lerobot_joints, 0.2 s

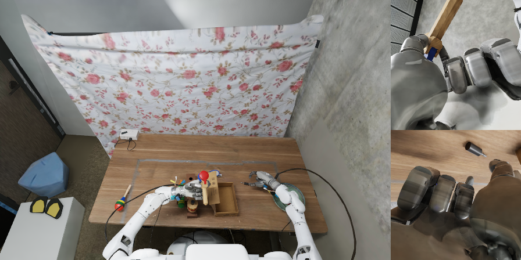R joints -56 -46 -2 -81 -20 20 24, 568 -313 69, 10 48 -87, -98 21 1, 36, tips -60 -140 235, -57 -185 235, -29 -144 135, -8 -146 131, 11 -151 124. L joints 44 44 30 -105 -84 25 -56, 356 19 418, -59 -31 75, 13 -95 -29, 20, tips -65 151 222, -66 180 222, -32 151 125, -12 153 123, 9 160 116. Camera -103 62 1332, 67 0 -75, 0 -100 0
{"right_j1.pos": -55.6, "right_j2.pos": -45.8, "right_j3.pos": -1.9, "right_j4.pos": -80.6, "right_j5.pos": -19.7, "right_j6.pos": 19.9, "right_j7.pos": 23.6, "right_grip.pos": 37, "right_thumb_x.pos": -59.5, "right_thumb_y.pos": -139.9, "right_thumb_z.pos": 234.8, "right_index_x.pos": -56.5, "right_index_y.pos": -185.1, "right_index_z.pos": 235.4, "right_middle_x.pos": -29.0, "right_middle_y.pos": -143.6, "right_middle_z.pos": 134.6, "right_ring_x.pos": -7.7, "right_ring_y.pos": -146.1, "right_ring_z.pos": 130.6, "right_little_x.pos": 11.2, "right_little_y.pos": -151.4, "right_little_z.pos": 124.0, "left_j1.pos": 44.1, "left_j2.pos": 43.6, "left_j3.pos": 30.2, "left_j4.pos": -104.8, "left_j5.pos": -83.6, "left_j6.pos": 25.4, "left_j7.pos": -55.9, "left_grip.pos": 21, "left_thumb_x.pos": -65.4, "left_thumb_y.pos": 151.4, "left_thumb_z.pos": 221.6, "left_index_x.pos": -65.9, "left_index_y.pos": 180.1, "left_index_z.pos": 222.4, "left_middle_x.pos": -31.8, "left_middle_y.pos": 150.9, "left_middle_z.pos": 125.5, "left_ring_x.pos": -11.9, "left_ring_y.pos": 153.3, "left_ring_z.pos": 122.9, "left_little_x.pos": 8.8, "left_little_y.pos": 160.2, "left_little_z.pos": 115.9}

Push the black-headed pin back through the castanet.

{"right_j1.pos": -55.0, "right_j2.pos": -44.9, "right_j3.pos": -2.5, "right_j4.pos": -79.4, "right_j5.pos": -20.1, "right_j6.pos": 19.0, "right_j7.pos": 23.0, "right_grip.pos": 37, "right_thumb_x.pos": -59.6, "right_thumb_y.pos": -139.9, "right_thumb_z.pos": 234.8, "right_index_x.pos": -56.5, "right_index_y.pos": -185.1, "right_index_z.pos": 235.4, "right_middle_x.pos": -29.0, "right_middle_y.pos": -143.7, "right_middle_z.pos": 134.5, "right_ring_x.pos": -7.6, "right_ring_y.pos": -146.0, "right_ring_z.pos": 130.7, "right_little_x.pos": 11.2, "right_little_y.pos": -151.4, "right_little_z.pos": 124.0, "left_j1.pos": 44.1, "left_j2.pos": 43.6, "left_j3.pos": 30.2, "left_j4.pos": -104.8, "left_j5.pos": -83.6, "left_j6.pos": 25.4, "left_j7.pos": -55.9, "left_grip.pos": 0, "left_thumb_x.pos": -65.5, "left_thumb_y.pos": 151.0, "left_thumb_z.pos": 221.8, "left_index_x.pos": -65.8, "left_index_y.pos": 179.8, "left_index_z.pos": 222.3, "left_middle_x.pos": -31.8, "left_middle_y.pos": 150.9, "left_middle_z.pos": 125.4, "left_ring_x.pos": -11.9, "left_ring_y.pos": 153.3, "left_ring_z.pos": 122.9, "left_little_x.pos": 8.8, "left_little_y.pos": 160.2, "left_little_z.pos": 115.8}
